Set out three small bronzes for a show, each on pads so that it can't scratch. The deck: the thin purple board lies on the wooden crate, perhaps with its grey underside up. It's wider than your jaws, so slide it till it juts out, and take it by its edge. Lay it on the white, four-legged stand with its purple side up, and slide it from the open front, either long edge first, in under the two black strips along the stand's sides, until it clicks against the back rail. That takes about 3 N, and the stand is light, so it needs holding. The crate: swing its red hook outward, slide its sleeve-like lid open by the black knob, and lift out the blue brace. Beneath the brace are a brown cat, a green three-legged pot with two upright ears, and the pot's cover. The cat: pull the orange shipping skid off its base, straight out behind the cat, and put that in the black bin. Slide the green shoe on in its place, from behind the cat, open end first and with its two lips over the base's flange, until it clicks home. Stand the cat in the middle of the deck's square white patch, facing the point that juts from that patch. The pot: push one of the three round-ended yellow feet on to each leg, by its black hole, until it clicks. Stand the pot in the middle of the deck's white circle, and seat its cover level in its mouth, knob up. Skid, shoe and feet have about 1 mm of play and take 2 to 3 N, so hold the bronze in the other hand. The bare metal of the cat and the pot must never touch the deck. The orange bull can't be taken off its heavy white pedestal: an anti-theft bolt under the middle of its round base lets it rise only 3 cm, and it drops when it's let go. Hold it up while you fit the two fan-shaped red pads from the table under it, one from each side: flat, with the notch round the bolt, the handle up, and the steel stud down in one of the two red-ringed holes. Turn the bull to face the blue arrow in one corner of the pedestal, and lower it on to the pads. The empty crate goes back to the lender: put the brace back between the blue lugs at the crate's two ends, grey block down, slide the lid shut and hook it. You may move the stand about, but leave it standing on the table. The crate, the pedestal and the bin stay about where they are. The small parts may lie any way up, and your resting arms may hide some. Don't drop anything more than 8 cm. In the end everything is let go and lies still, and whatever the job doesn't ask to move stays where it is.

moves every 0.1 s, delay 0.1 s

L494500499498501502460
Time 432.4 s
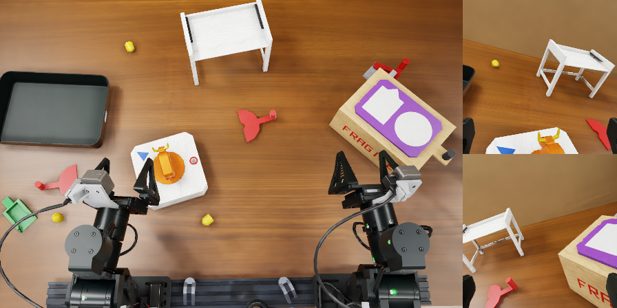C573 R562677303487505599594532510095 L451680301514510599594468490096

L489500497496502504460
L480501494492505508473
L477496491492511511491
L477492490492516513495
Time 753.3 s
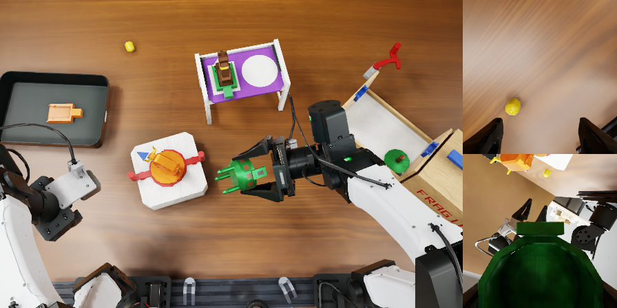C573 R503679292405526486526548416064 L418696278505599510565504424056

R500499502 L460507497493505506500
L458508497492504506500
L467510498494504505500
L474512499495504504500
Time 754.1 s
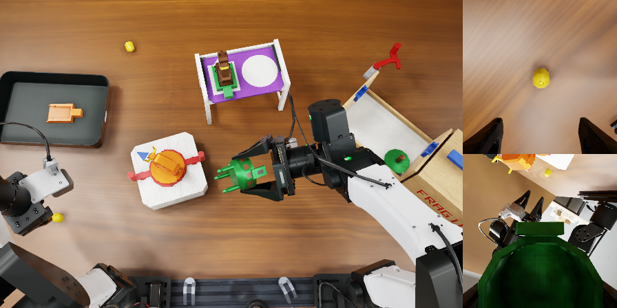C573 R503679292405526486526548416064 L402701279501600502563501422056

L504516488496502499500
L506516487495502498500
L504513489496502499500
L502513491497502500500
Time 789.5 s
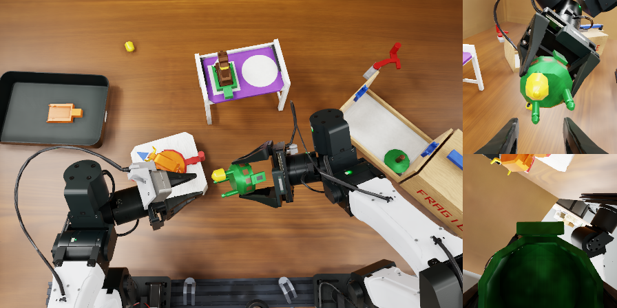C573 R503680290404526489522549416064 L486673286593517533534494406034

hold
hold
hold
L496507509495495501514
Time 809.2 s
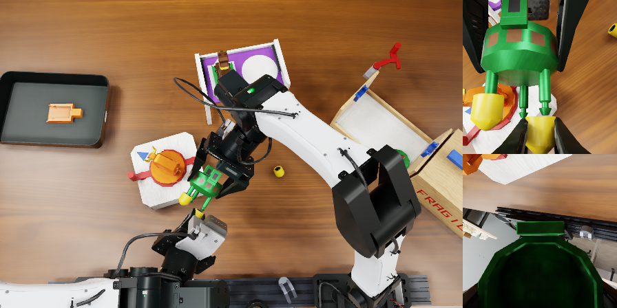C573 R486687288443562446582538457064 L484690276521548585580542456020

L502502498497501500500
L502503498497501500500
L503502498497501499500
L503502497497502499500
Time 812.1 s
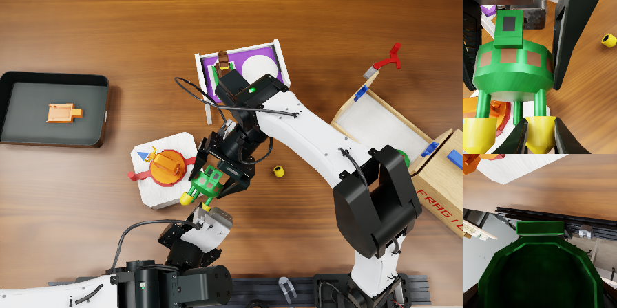C573 R487687288443562446582538457064 L488689279524550583581537454020

R492497487494498503490 L504487505504498496500
R492498490495498503490 L502488504504498497500
R493498492496499503490 L502490504503498497500
R494498494497499502490 L501491503503498498500
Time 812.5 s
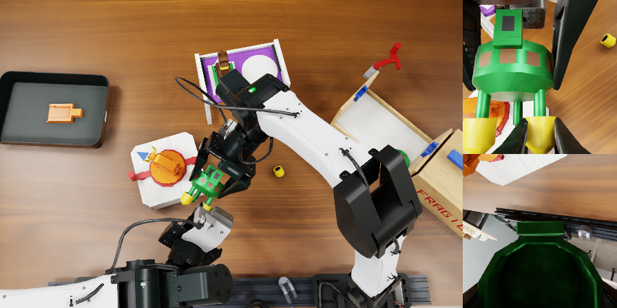C573 R487687288443562446582537457064 L488689279525550583581537454020

R495499496497499502490 L500493502502499499500
R495500499499499502490 L499496501502499500500
R496500501 L499498500501500501500
R496500501 L499498501
R496500501 L499498501
R496500501 L499498501
R495500501 L499498500
R496500501 L499498501
R496500501 L499498501
R496500501 L499498501
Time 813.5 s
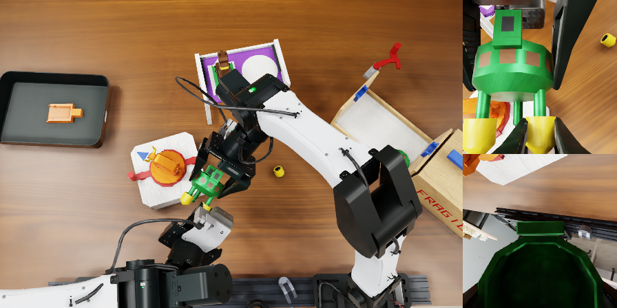C573 R487687288443562446582538457064 L488689279525550583580537453020

R496500501
R497501501
R497501500
hold
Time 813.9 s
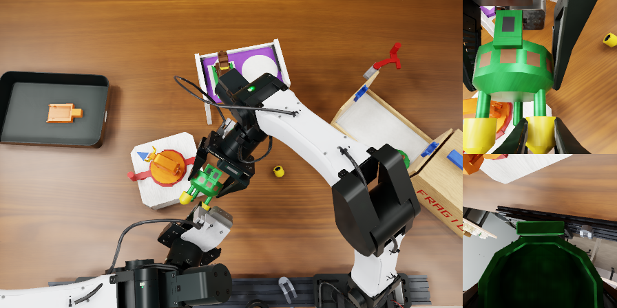C573 R486687288443561446582539457064 L488689279524550583580538454020

L502499499
L502499499
L502499499
L502499500
hold
L502499500
L502499499
L502499499500500499515
L501498500500500499515
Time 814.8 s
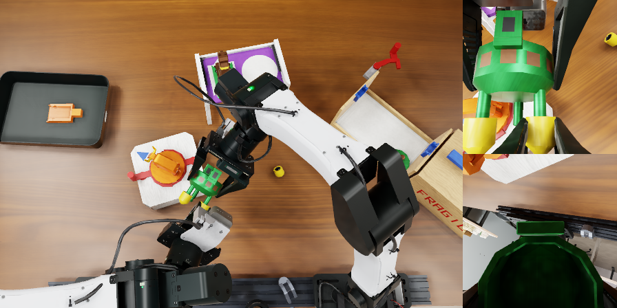C573 R486687288443561445582539457064 L487689279524550583580538454022

L500499500500500500509
R504501505
R505501505502502499490
R504501505502502499490
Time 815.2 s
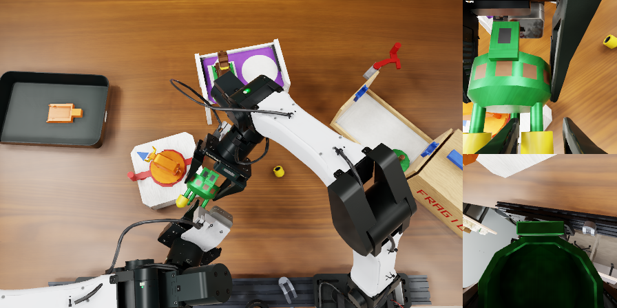C573 R485687287443559443582539458064 L488689279524549584581538455033

R505502504503501498490 L497495493501499499500
R505502506504501499490 L495491488
R505501506504501499490 L497490490502498496500
R505501505503501499490 L496493492502497494500
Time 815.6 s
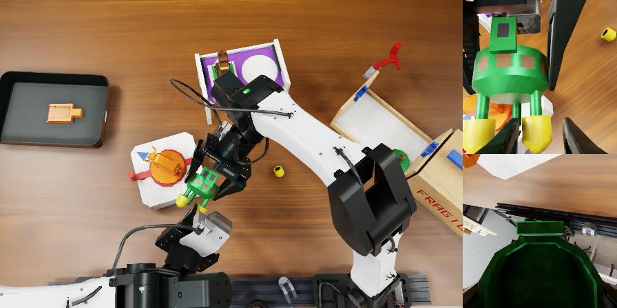C573 R485687287443560444582538457064 L487688276524550583579540453033

R505500504 L493498491501497497500
R504500503 L493501491501498498500
R504500503 L495499493501497496500
R504500503 L495500494501497497500
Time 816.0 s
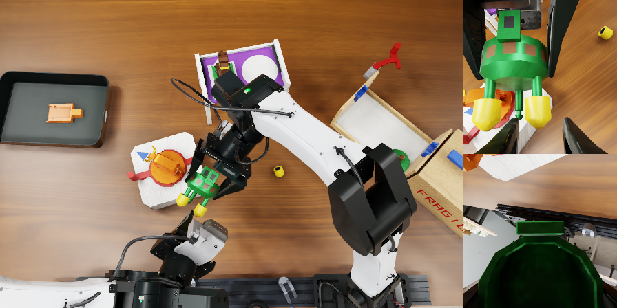C573 R485687287443560444582538457064 L485687273524550583579540453033

R504500503 L495500494500498497500
R503499501 L496500494500498497500
R502499500 L496500494500498498500
R501498499 L498499496501498498500
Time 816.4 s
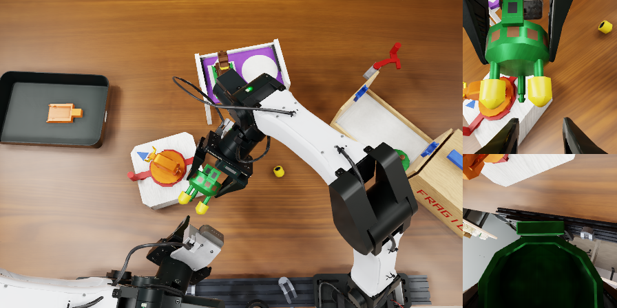C573 R486688289443562446582538457064 L483688271524551583579540453033

R501498498 L499499498501498497500
R501499498 L499499500502498497500
L499499501
L499499501
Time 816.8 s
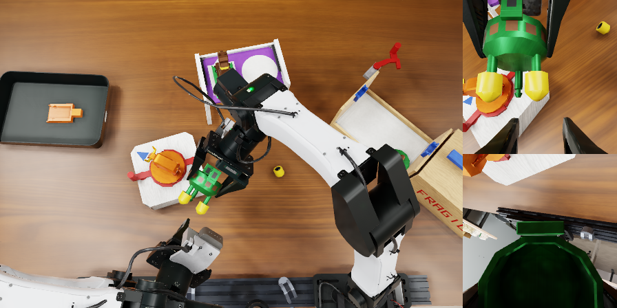C573 R486687288443562446582539458064 L483688270524551583581537454033

L498499501
L498499501
hold
hold
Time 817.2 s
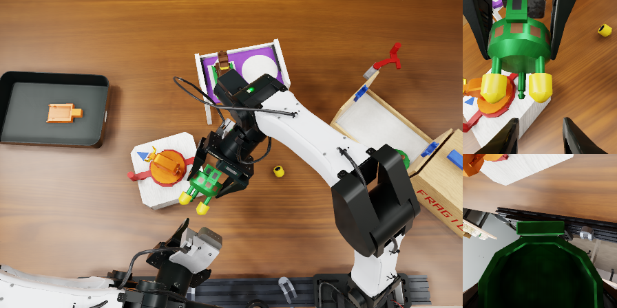C573 R486688288443562446582539458064 L483687270524549584581537455033

hold
hold
hold
R507500499501499500490
R514500497503499500490
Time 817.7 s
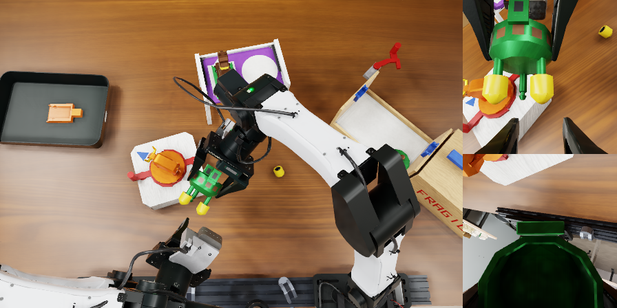C573 R486688288443562446582538458064 L483687270524549584581538455033

R524500501508497500490
R531500506513496501490
R537503512518494502490 L497504506497498499513
R542506514521492501490 L494507513495496496513
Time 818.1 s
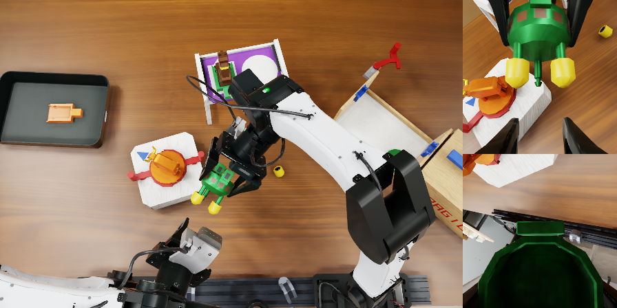C573 R493687289443565450582543461064 L483687270523549584581537456036

R532507511518492501490 L493510512495497498506
R533507510518492500490 L496518517494496505500
R536507509518491500490 L502523523493494508500
R532506509516493500490 L501524520493496511500
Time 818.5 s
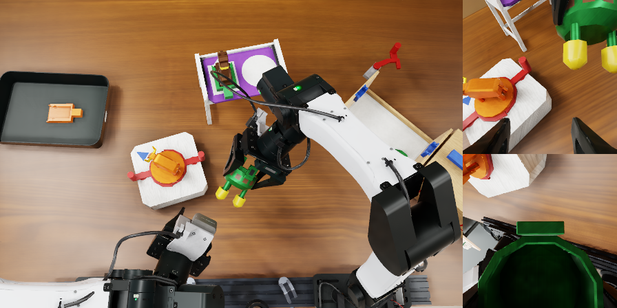C573 R505688292444572459583550473064 L483687276521549585589527462045

R533506511518492500490 L507520519491495507500
R536507511519491500490 L516514521491492499500
R532507509516492499490 L517509518492492496500
R534507510517492499490 L523506519492490492500
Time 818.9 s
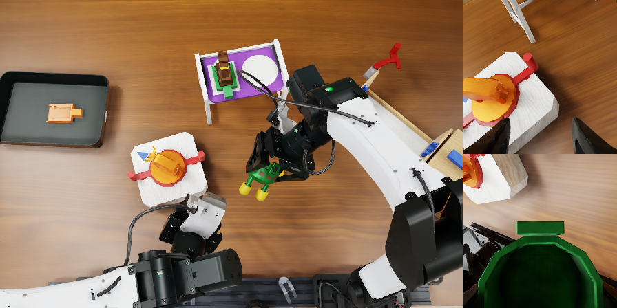C573 R516689295444577470583554486064 L485693284508555583591531471045

R536507511518491500490 L527506522491486490500
R532506509515492499490 L524506519492487490500
R533506510516491499490 L525508517492484489500
R535506511518490499490 L526510517493481488500
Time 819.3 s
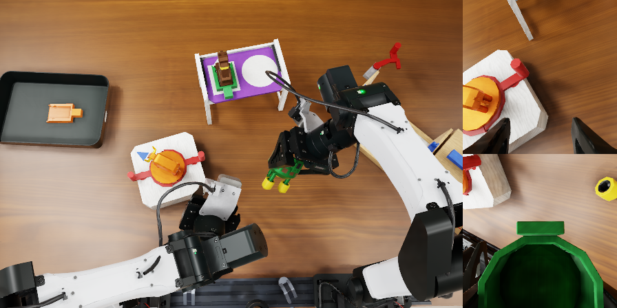C573 R527690299444581480583556498064 L491696290499560580594527481045

R531506509515492499490 L523509515493483489500
R533506509517491499490 L523510514494482488500
R536506510518490499490 L526509515494480488500
R531506508515491499490 L524509513495482489500
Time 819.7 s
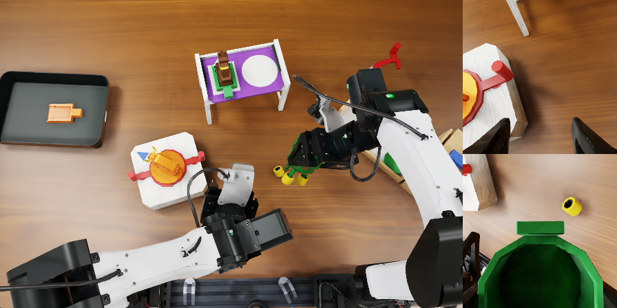C573 R537691302444583491582556512064 L498699294489565575597522496045

R532504510517490501490 L526510512496479487500
R534503511519490503490 L529512511496477487500
R539506513519490504490 L538514508496476487500
R536509512518489504490 L540515502496477487500
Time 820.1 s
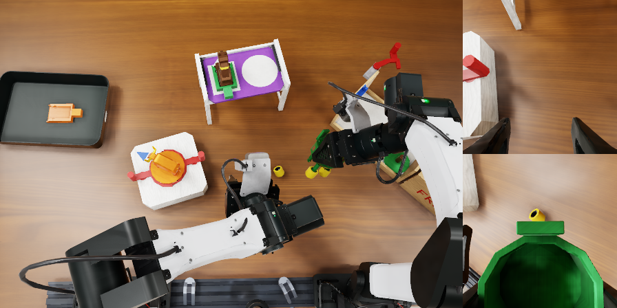C573 R550693306444583503581554525064 L507702297478568570597517514045

R525509509514489504490 L535512499498481487500
R525508511515489503490 L534512498498481487500
R528504514516490503490 L533512497498480489500
R527502516516491502490 L531513497498481490500
